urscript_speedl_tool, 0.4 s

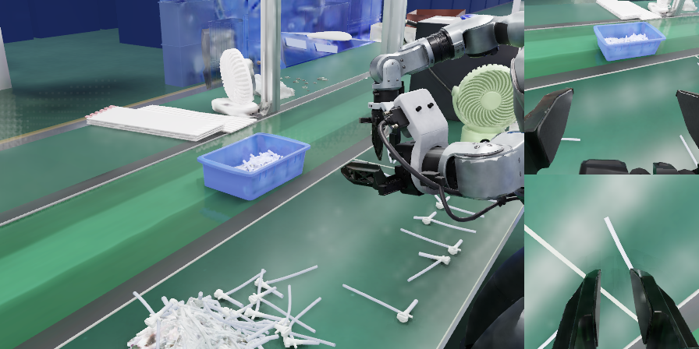R 253 382 1012, 4 98 -21, -99 1 -12, 22. L 147 257 651, -50 26 83, 85 -4 53, 82. Camera 420, 0 39 92, 100 0 0

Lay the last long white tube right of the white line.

speedl(in_tool([0.021, 0.013, 0.003, 0.03, 0.01, -0.23]), a=5) # right
rq_move(183) # right
speedl(in_tool([0.000, 0.000, 0.000, 0.00, 0.00, 0.00]), a=5) # left
rq_move(0) # left
